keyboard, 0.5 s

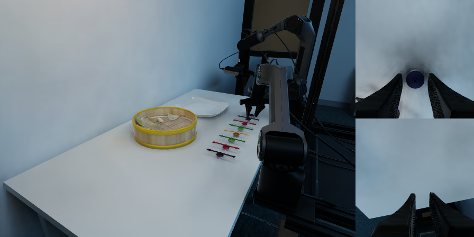R 364 288 1190, 12 98 18, -70 -4 71, 20. L 361 382 975, -2 97 25, 100 1 4, 34. Camera 399, 0 38 92, 100 0 0

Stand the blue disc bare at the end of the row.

L> a8 r42 s36
